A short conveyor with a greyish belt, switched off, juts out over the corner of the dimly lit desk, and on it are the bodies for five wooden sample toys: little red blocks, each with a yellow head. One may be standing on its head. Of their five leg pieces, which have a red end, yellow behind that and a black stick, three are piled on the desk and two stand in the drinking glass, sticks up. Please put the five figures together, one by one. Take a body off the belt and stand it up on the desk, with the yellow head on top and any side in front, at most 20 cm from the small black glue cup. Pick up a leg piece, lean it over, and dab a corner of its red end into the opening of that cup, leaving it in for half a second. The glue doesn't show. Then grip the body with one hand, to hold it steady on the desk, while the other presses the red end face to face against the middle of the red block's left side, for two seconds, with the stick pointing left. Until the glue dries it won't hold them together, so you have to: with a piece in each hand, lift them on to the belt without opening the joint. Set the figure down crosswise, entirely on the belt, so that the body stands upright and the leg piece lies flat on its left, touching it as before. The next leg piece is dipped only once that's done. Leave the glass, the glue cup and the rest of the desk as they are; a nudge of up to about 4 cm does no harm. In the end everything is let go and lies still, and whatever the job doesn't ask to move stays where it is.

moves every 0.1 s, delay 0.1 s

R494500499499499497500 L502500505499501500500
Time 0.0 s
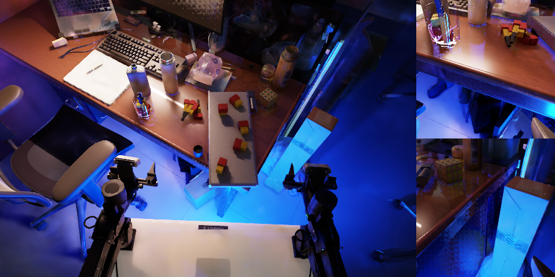C559 R592702345508522597600496493088 L449703346519529594598492482088

R488500499499497495500 L505501510498502501500
R475500497498496491485 L511498522498504502478
R465498496498496488485 L516495533498505502478
R460495495499495483480 L521492544498506503471
R460492496500494479486 L524490552498507503481
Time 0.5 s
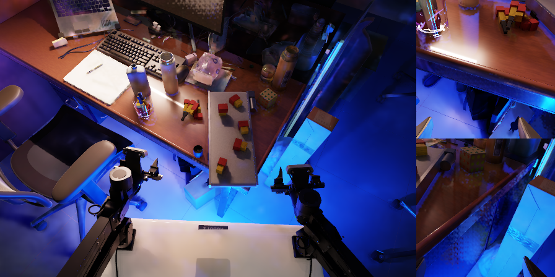C559 R579704344502528596598481504072 L454707355523541588597493478063

R458492496498490473482 L526492557496508504476
R457493497497487469488 L528495559495510504484
R458495496496485466494 L530498559493511504492
R459497496495484464500 L530501557492511504500
R464498496494484462500 L528503552491510505500
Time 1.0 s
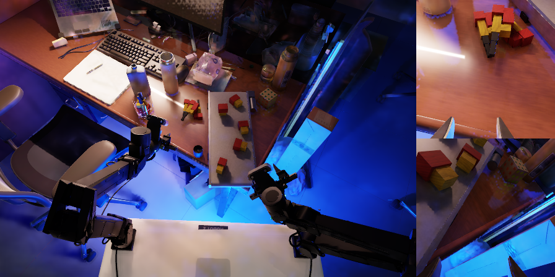C559 R557703342496537593574438528051 L467708382531553579594496465034

R469500496493483461500 L527505547490510505500
R473500496493483461500 L520504533492507504500
R474502495493482460500 L513504521494505502500
R473503494492481459500 L507502509497503501500
R472502494492481459500 L503499502
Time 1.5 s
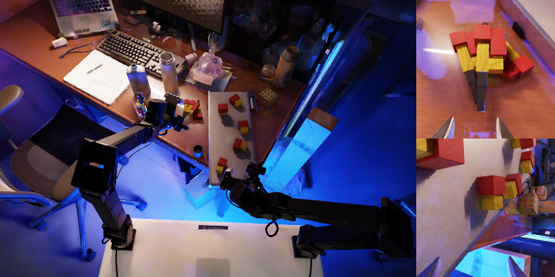C559 R540702341498551586515415551051 L477710400535564568590497456034

R475502495492481460500 L502497500
R478502495492481460500 L502497500
R481501495492481459500 L502497500
R483501495492481458500 L502497500
R486501495492481458500 L501497500
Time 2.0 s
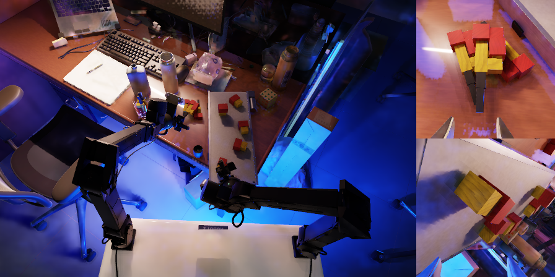C559 R526703340509561578449435557051 L477710400536565567589497455034

R487500495491481458500 L501497500
R486499495492481460500 L500498500
R486499495492482461500
R491498496494486470500
R496497497496490478500
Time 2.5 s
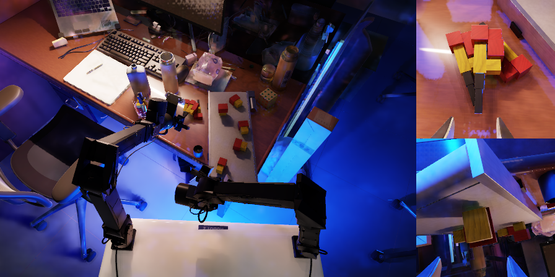C559 R516704339524563574411484542051 L477710400536565567589497455034

R500496499499495487500
R503497499500497493500
R504496500501499496500
R503496500501499497500
R503496500
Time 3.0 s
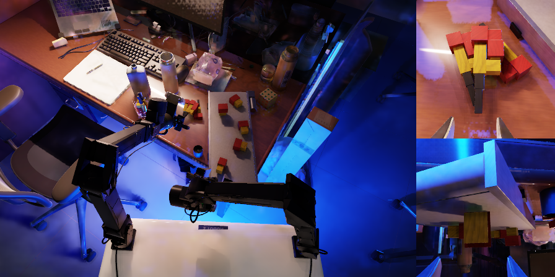C559 R515704338528562573407498537051 L477710400536565567589497455034

R503496500
R502497500
R501498500
hold
hold
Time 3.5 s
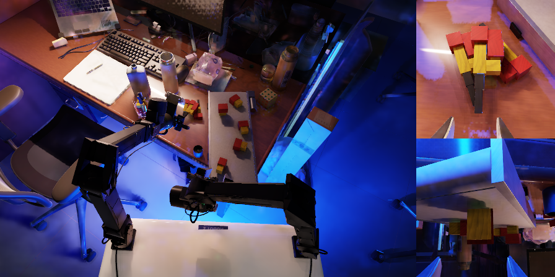C559 R516704339529561574407499537051 L477710400536565567589497455034

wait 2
R501501503 L501502503
R502503506 L503504505
R503508512 L505510511
R504512517 L508514515
R504514520 L508515518
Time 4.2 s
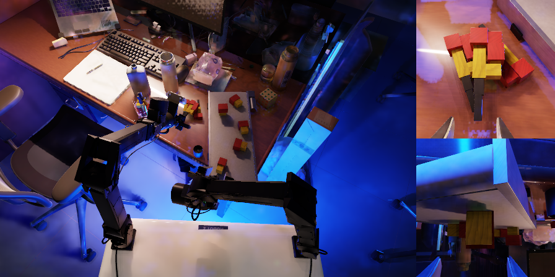C559 R517705341529561574407500536051 L479712403537565567589497454034

R504514520 L508515518
R503512517 L506513516
R502510514 L506511514
R501507510 L504507511
R501505507 L502506507
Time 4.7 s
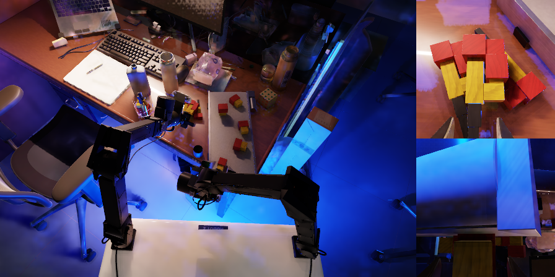C559 R520711349529561574407501537051 L483718409537565566588497453034

R500503504500499501465 L500504504501499500467
R500501502500499500465 L499502503501499500467
R500501501500500500480 L499502502500499500482
R500501501500500501489 L499502502500499500490
R500501501500500501489 L499502502500499500490
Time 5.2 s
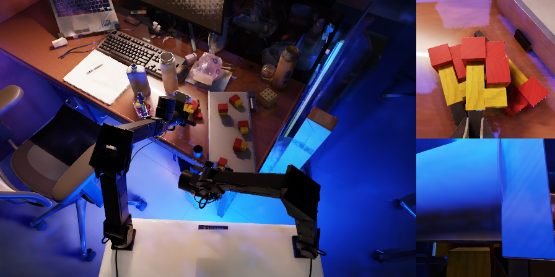C559 R520712350528561574406501535028 L483719410537564567588497453011

R500501501500501501489 L499502501500499500490
L499502501
L499502501
hold
hold
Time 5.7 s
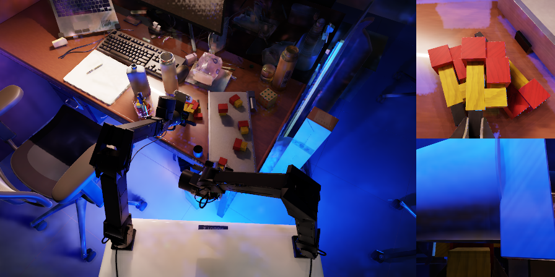C559 R520712350528561574407500535028 L483719411538564567588497454011

hold
L499497499
L499493499
R500499500 L500484494497499499490
L500475489495498498490
R501492499 L502471473490496494490
R502485498499501501490 L503474458483494490490
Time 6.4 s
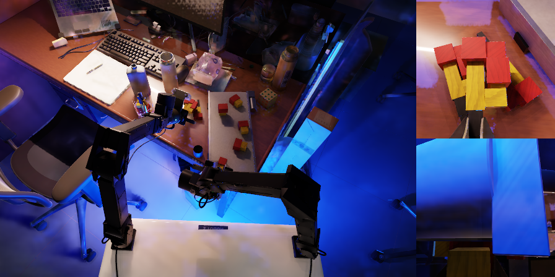C559 R520711350529561574407500536028 L482713408536567565590493457011

R506478495494505508490 L504480444476492487490
R509475492489509514490 L504484436472490486490
R510479493483514521490 L505485433471490485490
R509484494478517526490 L504485432471490485490
R501490501476518529490 L504485432470489485490
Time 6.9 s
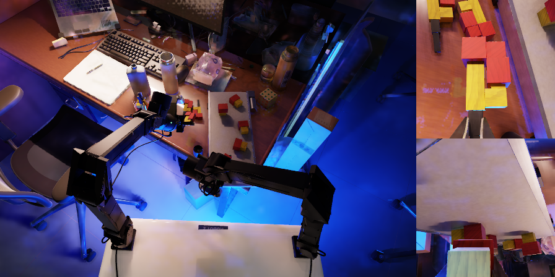C559 R523702349523577559414488549028 L483702382541580543591465479011

R492493508475519530490 L505484431470489485490
R481500517475519530490 L505485435472490485490
R474504522475518530490 L504485440473491486490
R466511528475517530490 L504489456480494490490
R460513532476517531490 L503493469486496493490
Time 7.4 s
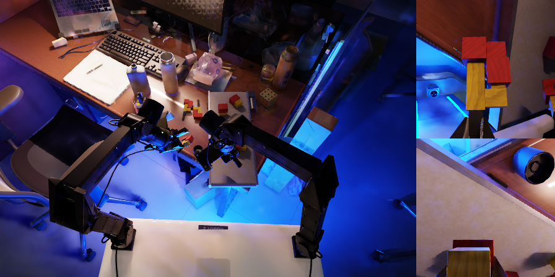C559 R518701358494597523445477581028 L483694354552584517583446514011

R456517535477517530490 L502497484493498496490
R454518537478516529490 L502498491497500497490
R453520536480515527490 L502498496
R455521534482514526490 L502498496
R463520526486511521490 L502498496
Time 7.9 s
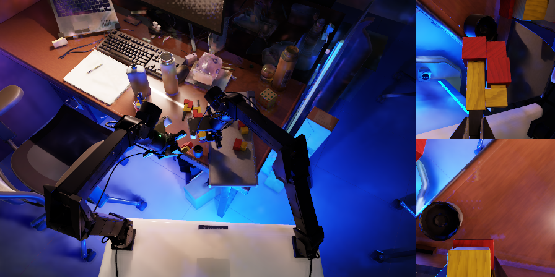C559 R501712378456590499479490597028 L483693349554583512581445521011

R470518520489508517490 L502498497
R480513510494503511490 L502499497
R488509503497501507490 L501500498
R493503500499499505490
R494501499500499505490
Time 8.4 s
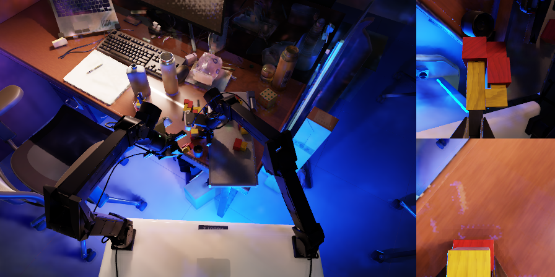C559 R493722385442582495491499600028 L484693348555583511580444521011

R495498498500499504490
R495497499
R496497499
R496497498
R495497498
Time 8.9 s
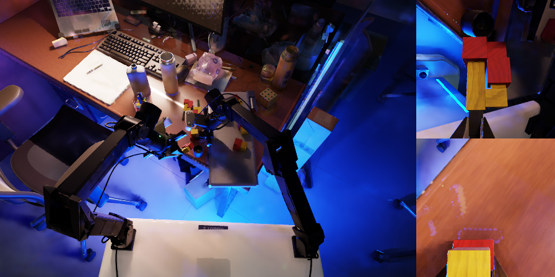C559 R492723385440580495491500600028 L484693348555583511580444521011

R496497498
R497498499
R499498500
R500498501
R500498500
hold
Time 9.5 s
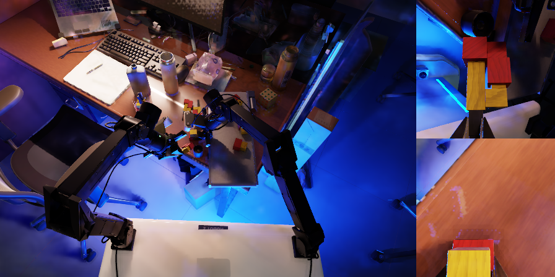C559 R491723385440580495490499599028 L484693348555583511580444521011

hold
hold
hold
hold
hold
hold
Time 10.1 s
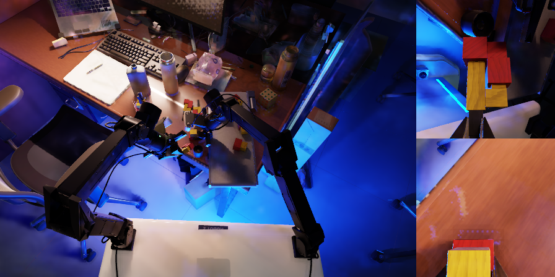C559 R491723385439579495490499599028 L484693348555583511580444521011

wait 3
R501500500500500500514
R501500500500500500512
R501500501500500500508
R501500500
R504496500
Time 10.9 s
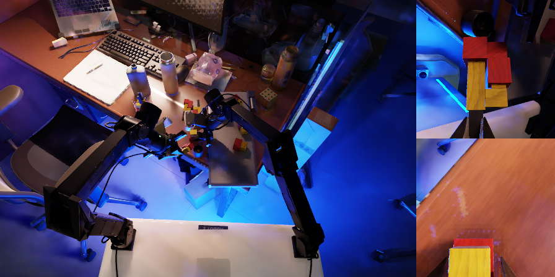C559 R492722385439579495490499600039 L484693348555583511580444521011

R507493501
R513484501
R518478501
R522468501500500498506 L503501502
R525464502500500497506 L506501504
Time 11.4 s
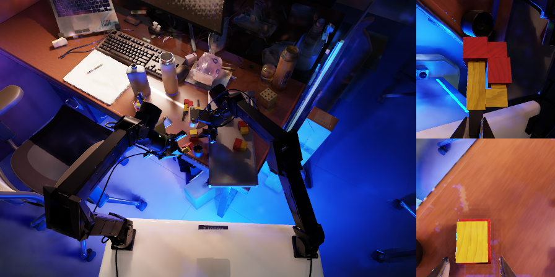C559 R497715386439579495491499600040 L484693348555583511580444521011

R521470500499499496507 L515505511
R517479499499499496505 L523507518500499500490
R510493497499499496500 L523507519
R506504497498500496500 L518505517
R503506499499500497500 L509502511
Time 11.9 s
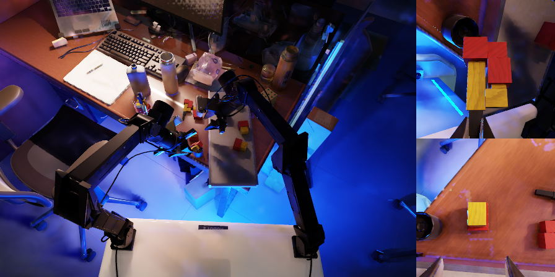C559 R503702386441580495491499600048 L492696352556582509580444521011

R502506500 L503501507
R502506500 L500500505
R502507500 L500500504
R501505500 L500499504
R501503500 L500499504
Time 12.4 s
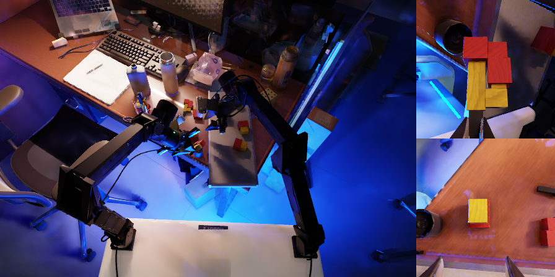C559 R504703386442581495491500600048 L494697354556582509580444521011

L500500503
hold
hold
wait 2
L500503500499499500490
L500506500
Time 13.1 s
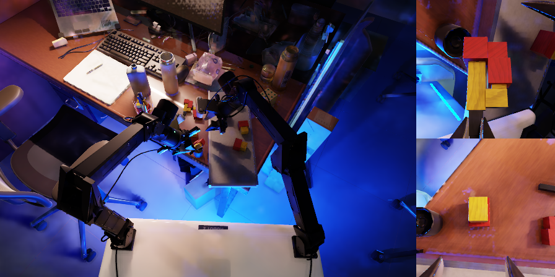C559 R504704386443582495491500600048 L494697355555583511580444521011

L499511500
L499516499
L500516500
L500514500
L500509500
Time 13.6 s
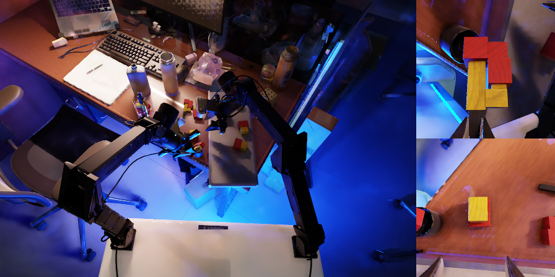C559 R504704386443582495491500600048 L494702355555583510580444522011

L499506500
L499503500
L499502499
L499502499
L499502499
L500499499
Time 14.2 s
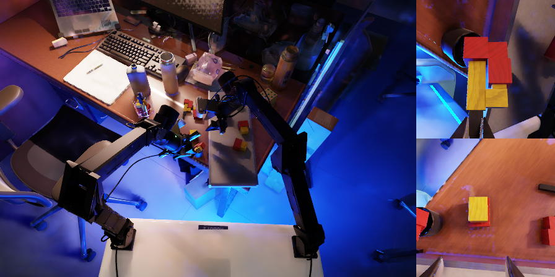C559 R504704386443582495491500600048 L494704355555583510580444522011

L500498499
L499491499
L499485500
L493480505503504500490
L486478509506508500490
L474484517512516500490
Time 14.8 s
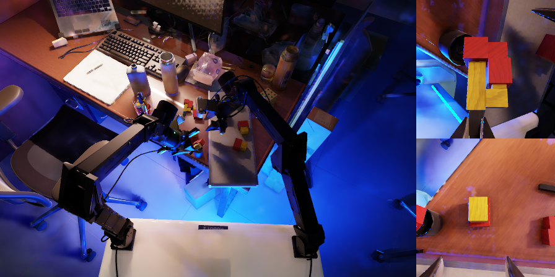C559 R504704386443582495491500600048 L492698357555583511580444519011

L468492522517523501490
L465502525522530502490
L468506524525534501490
R499501500 L471512522527536501490
R498503500 L475515520528537500490
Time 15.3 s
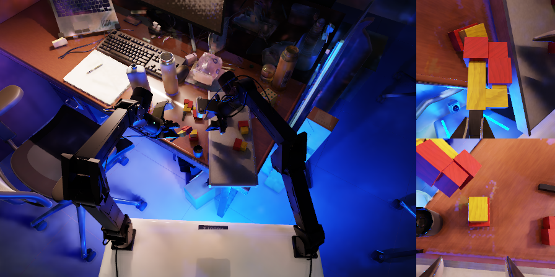C559 R504704386443582495491500600048 L476698370559580514579446471011

R494509499 L479520518529538500490
R489516499 L481522517529538500490
R484522499 L486524514530538499490
R481526500 L489525512530537499490
R481527500 L494525510527534499490
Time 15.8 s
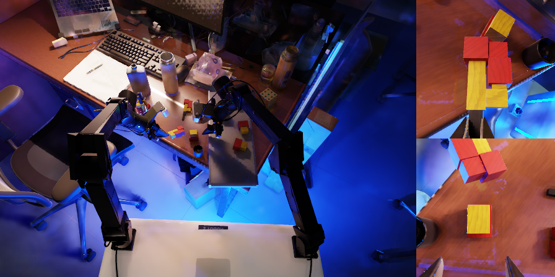C559 R500710385443582494489500599048 L465711379566574510546471416011

R482526500 L497524508525531499490
R485521500 L505516506518522498490
R487518500 L510510504511514497490
R490512501 L511502503506507496490
R493509501 L510499501502503497490
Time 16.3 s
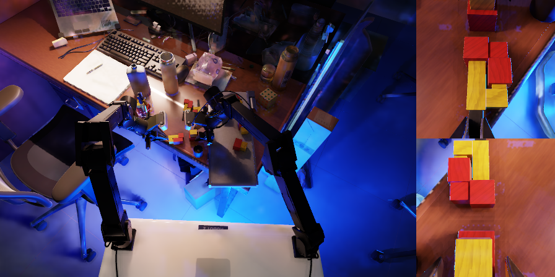C559 R493721385443582494489500599048 L464722382569572506512497401011

R496504501500501500468 L507497499500501497490
R498501501500501500468 L505497498499500497490
R499500501500500500481 L504497498499500497490
R499499501500500500489 L503497498499500497490
R500499500500500500489 L503497498499500497490
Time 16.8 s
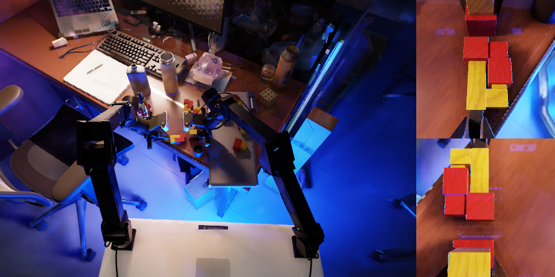C559 R491723385443582494490500599028 L465722383569572507510500401011

R500500500500500500489 L504497497499500497490
L503498497
L502498498
L501498499
hold
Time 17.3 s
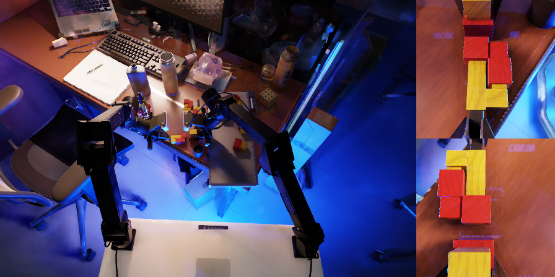C559 R491723385443582494490500599028 L466722382571570506510498401011

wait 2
L503499501
L507500502
L510501503
L511501504
L509501504501499501490
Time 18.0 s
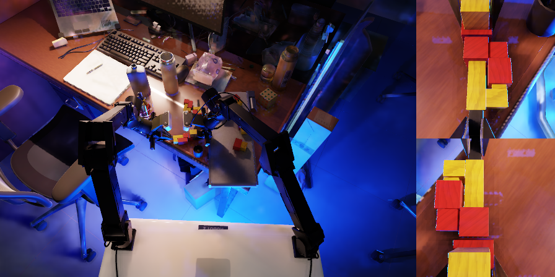C559 R491723385443582494490500599028 L469722382571570506510498401011

L507501504
L506501503
R498500498 L505501503
R498499498 L505501503
R498500498 L505501503
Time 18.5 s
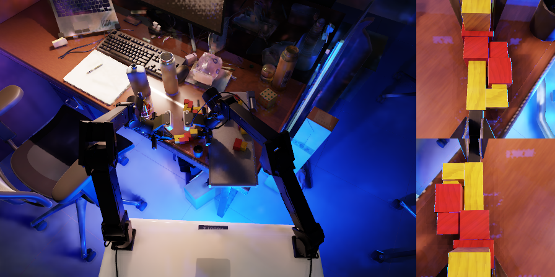C559 R492723385443582495490500600028 L470722383571571507512497401011

R498500498 L505501503
R498500498 L505501503
R498500498 L505500503
R498500498 L500500500500500500490
R498500499
R498500499
hold
hold
hold
hold
hold
hold
hold
hold
hold
hold
L502500501
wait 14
R499498499 L501499500
R499496499 L501497500
R499496499 L502498500
R499497499 L501498500
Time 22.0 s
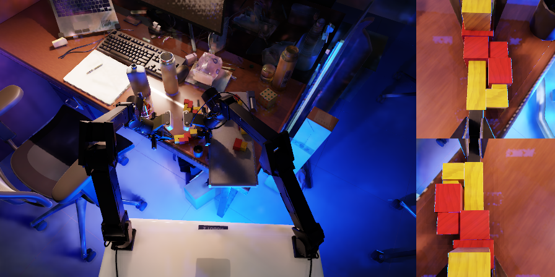C559 R492723385444583495490500600028 L470722383570571507512497401011

R499497499 L501498501
R499497499 L501498500
R499497499 L501498500
R499497499 L501498500
R499497499 L501498500
R499497499 L501498500
R499497499 L501498500
R499497499 L501498500
R499497499 L501498501
R499498499 L501499501
R499498500 L501499501
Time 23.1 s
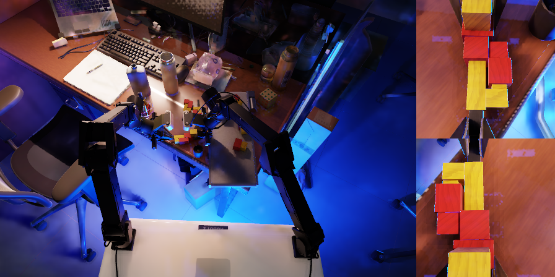C559 R492723385444583494490500600028 L470722382570571506512497401011

R499497499 L501497500
R500495499 L501496499
R501492498499500500490 L502492498499500499490
R502490497 L503490497
R503485496 L505485496
R505481496500501501490 L506482496
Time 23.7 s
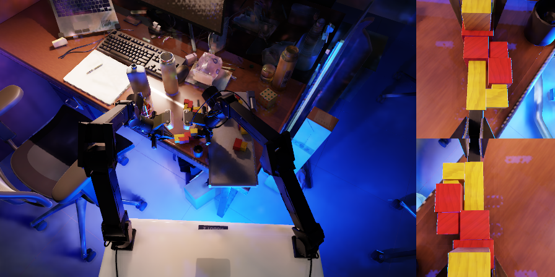C559 R492720384444583494490501600028 L470719382570571506512496401011

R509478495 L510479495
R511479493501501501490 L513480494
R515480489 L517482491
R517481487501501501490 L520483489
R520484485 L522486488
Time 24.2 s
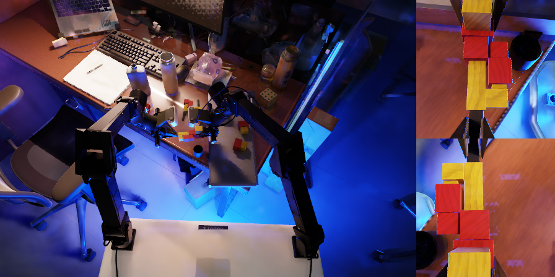C559 R498710380443582494491501600028 L477709378571570505511496401011

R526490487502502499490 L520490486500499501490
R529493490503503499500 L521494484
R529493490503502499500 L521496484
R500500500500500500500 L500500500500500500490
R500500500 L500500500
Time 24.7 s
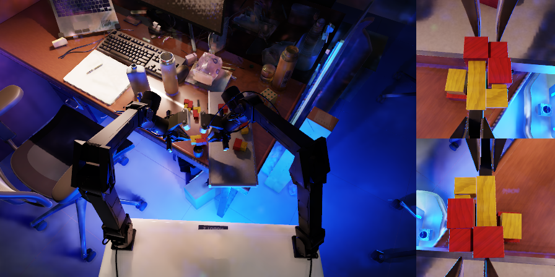C559 R507703371442581494492501600017 L488702371572569505510496401011

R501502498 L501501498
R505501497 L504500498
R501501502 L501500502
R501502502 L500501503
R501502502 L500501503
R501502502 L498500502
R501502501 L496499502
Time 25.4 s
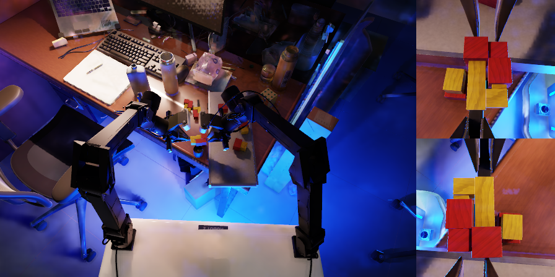C559 R507703370442581494492502600017 L487702370572570504510496401011

R501502501500501500505 L491494501
R501502501500501499505 L487488500
R504502502501501498507 L487482497498497500490
R506503504502501497505 L487481494494494501490
R507503505501502497507 L488490490486485503490
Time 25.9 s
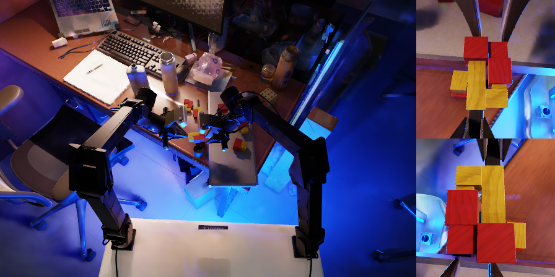C559 R505703369440579492490502599024 L486696370574567505510496401011

R507503505501502497506 L489497487479477504490
R505503507501502498508 L490503485474470504490
R503502508501502499505 L490508484471467505490
R502503512501503500500 L490509486470465506490
R501505516501504500500 L490509487470464506490
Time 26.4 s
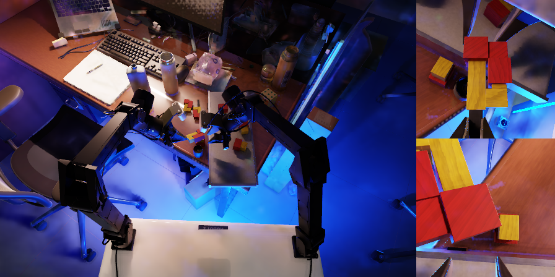C559 R507703371441580494492501600034 L485691363572569509543466417011

R500506519501504501500 L490508487470463506490
R500505519501504501500 L490508487471463506490
R500504515500503501500 L490509486470464506490
R500503511 L489510485470464506490
R500502506 L489510486471465507490
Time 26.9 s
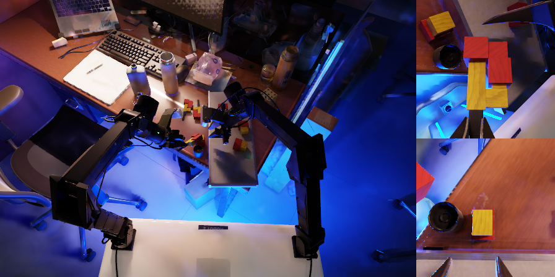C559 R508705378440580499497500600034 L486691355565575511574440470011

R500501502 L489509487473467507490
L488509491480474507490
L487508494486481507490
R499502500 L487509498492488507490
R499502500 L488509500496493507490
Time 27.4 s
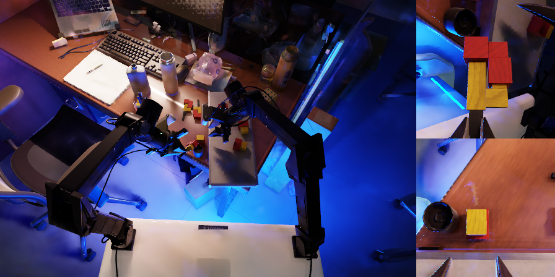C559 R508705379440580499498500600034 L487690349560580508578440517011

L488509502498496507490
L488509502499497506490
L488509502499497506490
L488509502499497506490
L490507501499498505490
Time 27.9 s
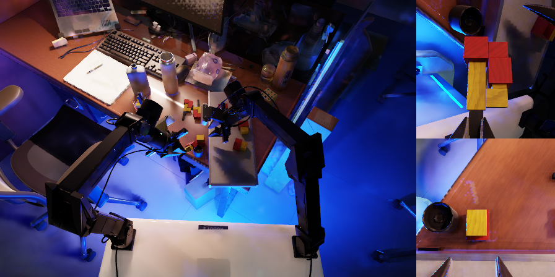C559 R507705379439580498498500600034 L486691349558581508579442521011

L494505501499499504490
L497503500
hold
hold
hold
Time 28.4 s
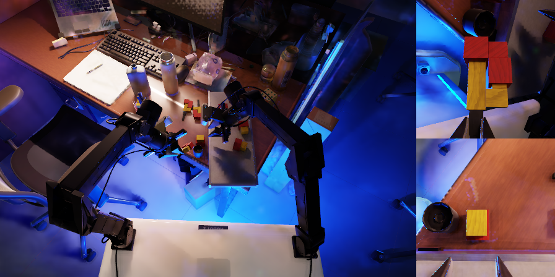C559 R507705379439580498498500600034 L484693349554583508581445522011

R498503500
R496506500
R491512500
R486517499501501500500
R484520499
R484520500
R488517502
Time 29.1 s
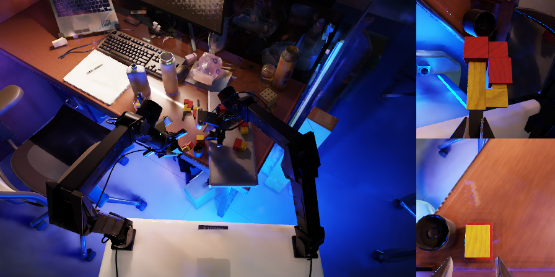C559 R502712379439579498498501600034 L484693349554584508581445522011

R490515502
R493511502
R496508502
R499505502501500499477
R500503502501500499477
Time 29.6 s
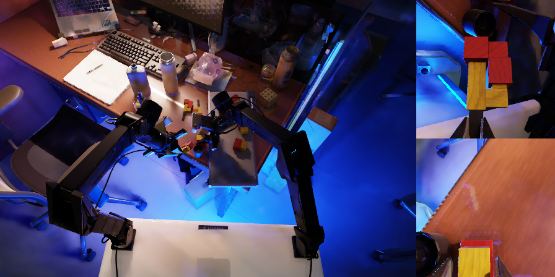C559 R498717379439579498498501600029 L484693349554584508581445522011

R500501502501500499487
R500501501501501499489
R501501501501501499489
R501501501502500499489
hold
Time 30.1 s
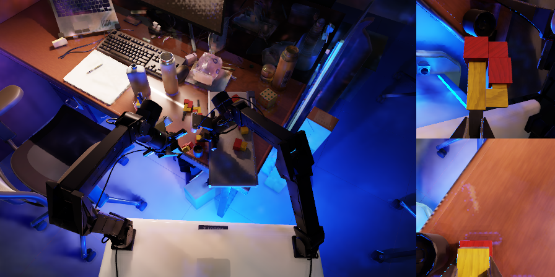C559 R498717379439579498498501600022 L484693349554584508581445522011

hold
hold
hold
hold
hold
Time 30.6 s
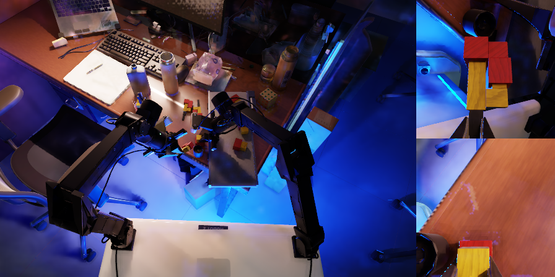C559 R498717379439579499498500600022 L484693349554584508581445522011

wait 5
R501497501
R501494501
R497488503
R493482504499498501490
R484484506498494503490
R480491506496492502490
R482501502495492502490
